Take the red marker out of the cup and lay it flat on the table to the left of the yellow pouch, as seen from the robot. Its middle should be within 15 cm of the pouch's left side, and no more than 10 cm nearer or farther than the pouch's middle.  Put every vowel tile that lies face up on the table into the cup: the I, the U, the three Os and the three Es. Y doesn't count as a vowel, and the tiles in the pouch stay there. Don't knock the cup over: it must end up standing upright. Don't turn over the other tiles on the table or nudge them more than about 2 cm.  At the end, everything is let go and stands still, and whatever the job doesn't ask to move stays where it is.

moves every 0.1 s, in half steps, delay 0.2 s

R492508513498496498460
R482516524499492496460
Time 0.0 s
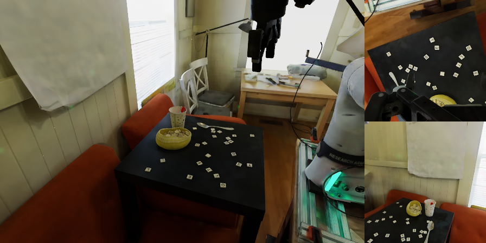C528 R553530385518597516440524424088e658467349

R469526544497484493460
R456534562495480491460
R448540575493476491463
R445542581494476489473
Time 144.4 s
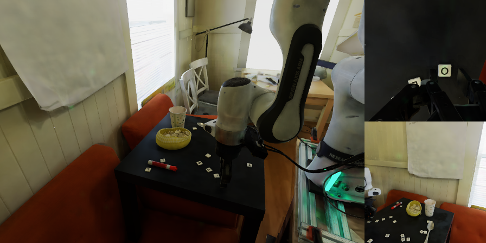C528 R534625375500600500486500401034e587462375

hold
hold
hold
R498504502
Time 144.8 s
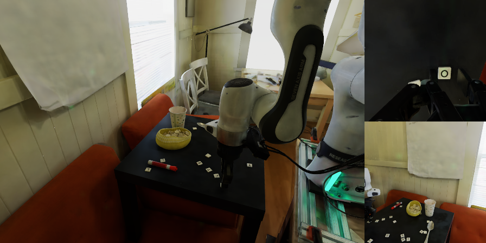C528 R535625375500600501486501401034e587462375

R496510501
R495516503
R496520501500502500500
R494522501
R494522499
R492518499
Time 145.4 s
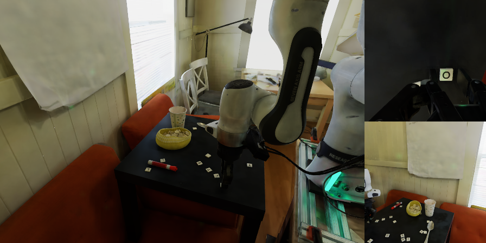C528 R535627376500600501486500401034e586463375

R490512499
R488508500
R488504500
R488502500
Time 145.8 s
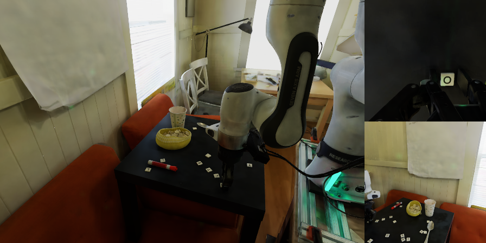C528 R536629375500600500485500401034e583464375

R490502500
R492502501
R496504501
R498502500
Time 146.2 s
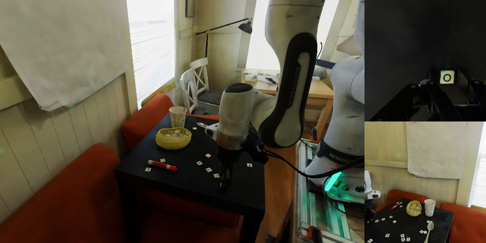C528 R535629376499600501485500401034e583464375

hold
R500500500
hold
hold
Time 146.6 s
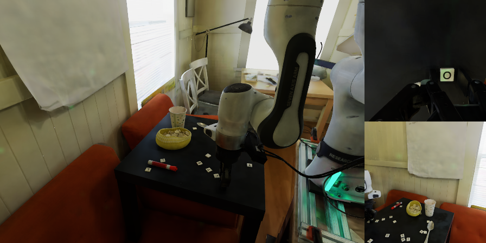C528 R534629376499600501485500401034e582464375

hold
R502498500
R504498501
R504498501
R504498501
R504498501
R504498501
R504498501500500498466
R504498501500500498466
R504498501500500498469
R506498503498500498480
R506500503498500498483
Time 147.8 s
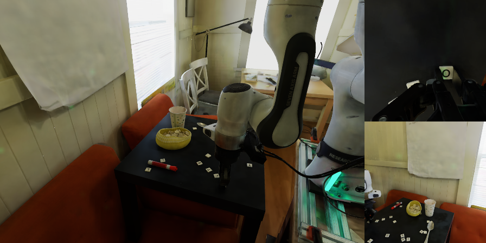C528 R533629375499600501486500401019e582464375

R506500503498500498483
R506500503500500498483
R506500501
R506500501
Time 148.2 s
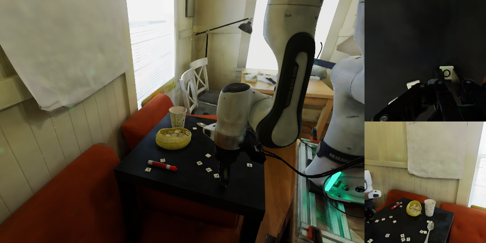C528 R533629375500600500485500401017e583464375

R506500501
R506500501
R506476503
R503452505
R492440525
R477428545
R468432564
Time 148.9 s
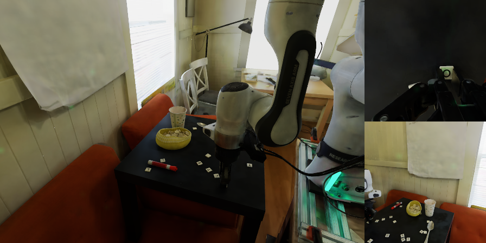C528 R534628376502600501485501401017e584463376

R463442573497498506490
R460452577497496506490
R460458577
R458462577
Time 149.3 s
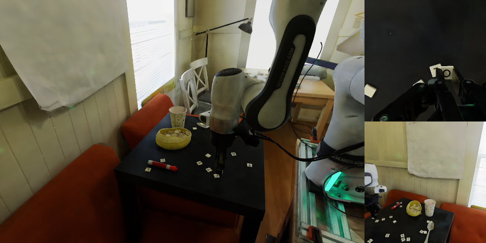C528 R531620386502600501484501401017e591460378

R458462579
R456462578
R456462580
R456462578
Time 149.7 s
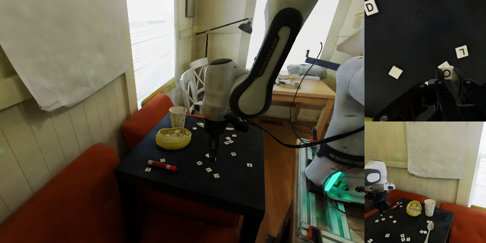C528 R526616398502600501484501401017e593460380

R456464578
R454468578
R454470580
R452474580
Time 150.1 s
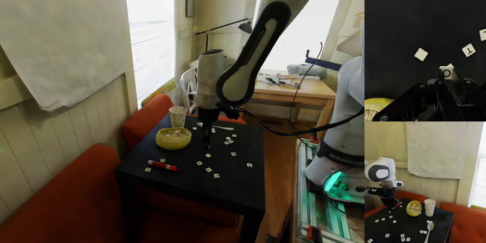C528 R521611410501600501484501401017e594460383

R452476580
R450478579
R449478581
R447478581
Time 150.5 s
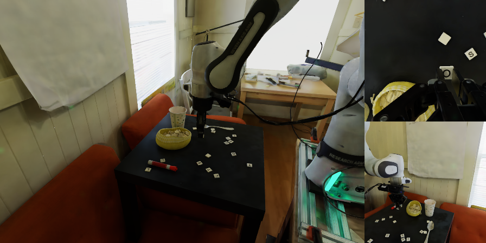C528 R516606422501600501484501401017e593460386

R447480581
R445480581
R445480581
R445480581
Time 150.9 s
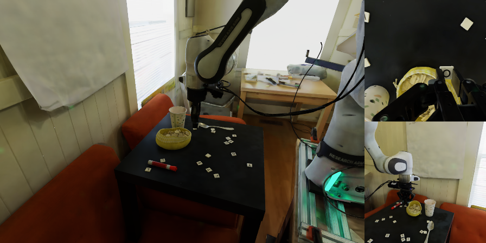C528 R512603433501600501484501401017e591462389

R443480580
R443482580
R443482580
R441488582
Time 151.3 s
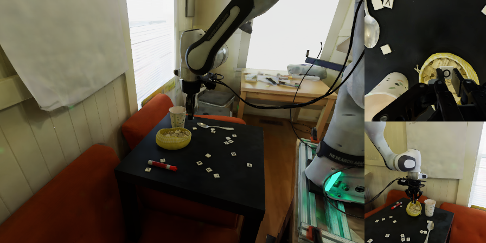C528 R507598447502600501484501401017e587465393

R441492582
R451498559
R452504553
R455508546
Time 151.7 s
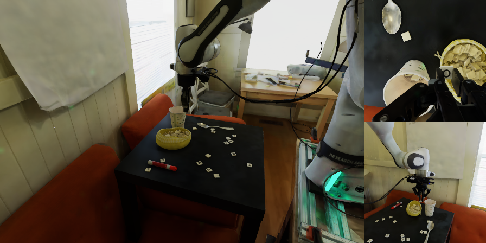C528 R502595459502600501484501401017e583468397

R455508542
R460506536
R463506533
R466506527497496504490
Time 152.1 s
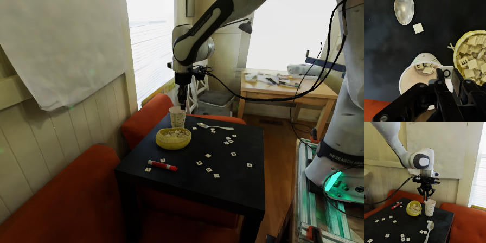C528 R499596466502600501484501401017e579472401

R468506522497496504490
R469506520497496506490
R469506518497496506490
R471506518497496506490
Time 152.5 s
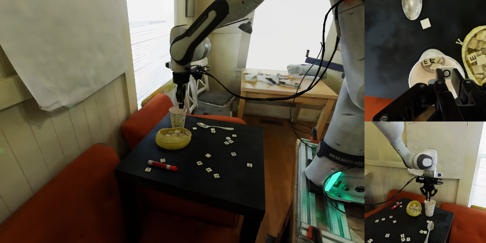C528 R497596470503600501484502401017e577474403

R471506516497496506490
R474504510497496506490
R477504505497496506490
R478502501497496506490
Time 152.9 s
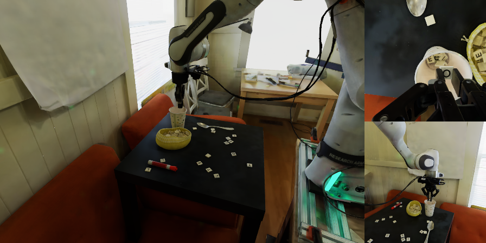C528 R496597473503600501483502401017e576476404

R480500499497494506490
R480500499497494506490
R480500499497496506490
R482502499
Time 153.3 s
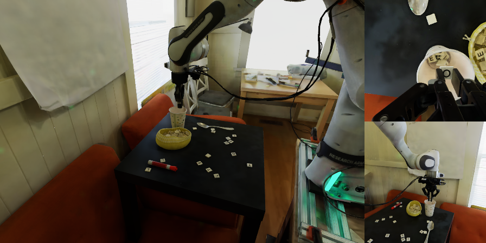C528 R495597474503600501484501401017e575476405

R488502500
R492502499
R496502499
hold
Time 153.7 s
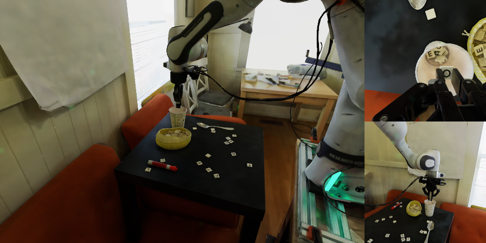C528 R493597474501600500485500401017e575477405

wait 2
R498520498
R496542497
R496562497
R496576501
R495566503
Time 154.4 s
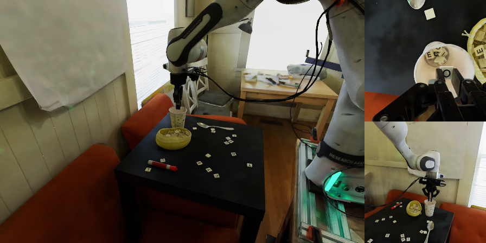C528 R493600473501600499485499401017e574478406

R495552503
R495528505
R493510505
R493498505503500505514
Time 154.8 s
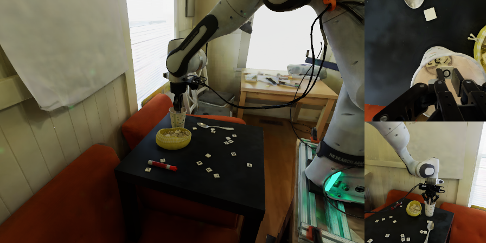C528 R493610473502600499485499401017e571482408

R493496505503500505509
R495498503503500505509
hold
R502480498
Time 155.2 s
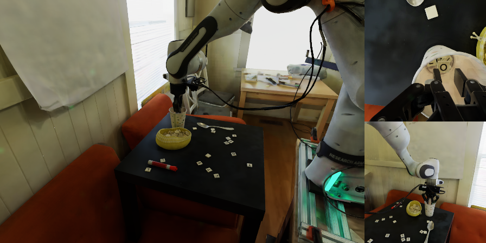C528 R493610473501600500485500401025e570483408

R505460497
R505436497
R507416495
R516406488
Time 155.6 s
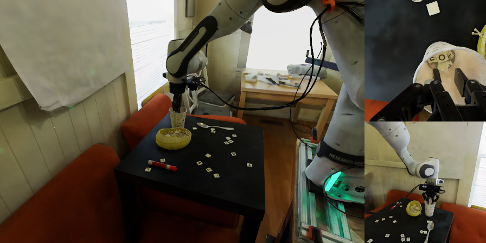C528 R491609474499600501485501401026e571482408

R527402484497500495500
R540406476497500493540
R553414470497500493540
R567424459499500492540
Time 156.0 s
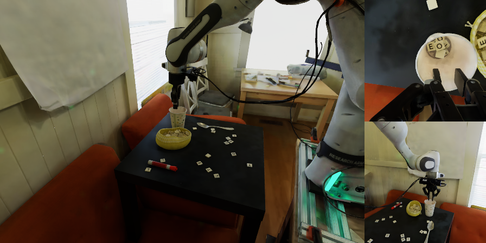C528 R490598474497600501485501401026e574478406

R578432453499500492540
R587436448499500492540
R589436447499500492529
R584442450501500492520
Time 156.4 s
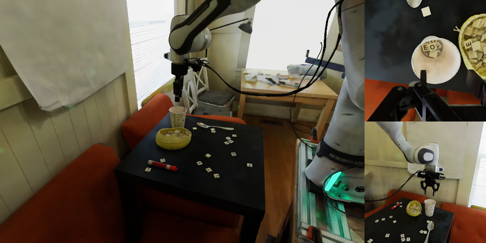C528 R494586471497600500486500401063e581471401

R578448453501500492510
R562464463501502492500
R549478473501502492500
R539488482501502492500
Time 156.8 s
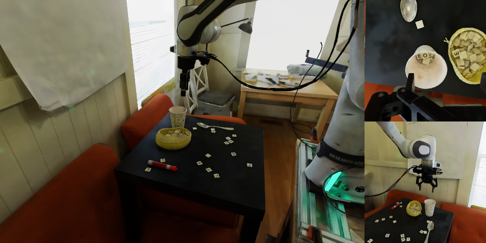C528 R501579466497600500487500401088e588465397

R532494487501502492500
R530496490501504492500
R527494492501504492500
R523492493501504494500
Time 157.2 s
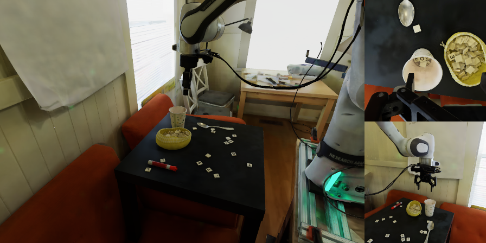C528 R503577464497600500487500401088e591463395

R515492494
R509494495
R502498498
hold
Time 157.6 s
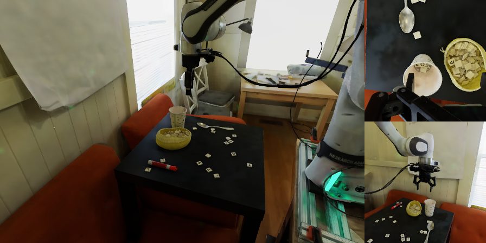C528 R506577463500600500486500401088e592463394

R498504502
R498504502
R498504502
R497502504
R495502503
R495502503
R495502503
R495502503
R495502503
R495502503
R495502503
R495502503
R495502503
R495500503
R495500503
R495500503
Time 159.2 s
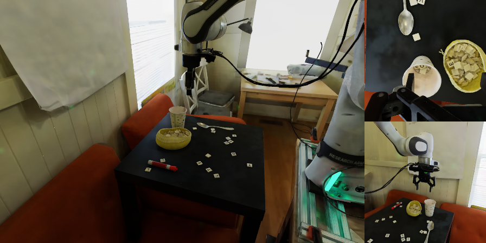C528 R507577462500600500485500401088e592462394

R498500502
hold
hold
hold
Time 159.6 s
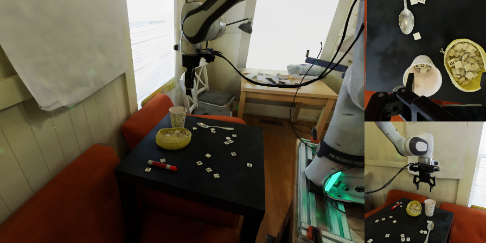C528 R506577463500600500485500401088e592462394

hold
hold
hold
hold
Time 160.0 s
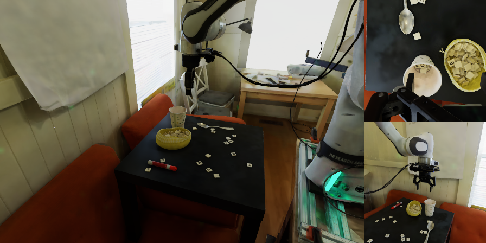C528 R506577463500600500485500401088e592462394

hold
hold
hold
hold
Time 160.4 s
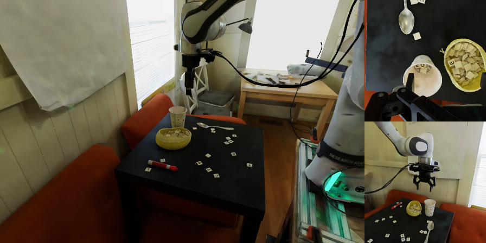C528 R506577463500600500485500401088e592462394

hold
hold
hold
hold
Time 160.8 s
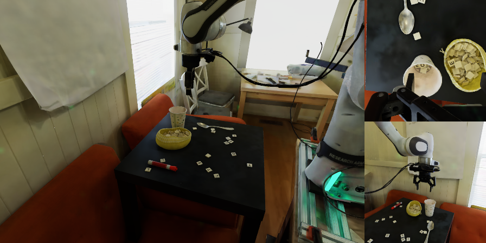C528 R506577463500600500485500401088e592462394

done
